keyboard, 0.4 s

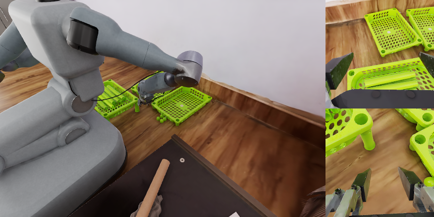R -139 736 876, -17 84 51, 96 2 28, 46. L -449 486 1097, 68 57 46, 56 1 -83, 101. Camera 866, 0 66 75, 100 0 0

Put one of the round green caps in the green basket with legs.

R> d49 f22 s23 k2 e6 l1
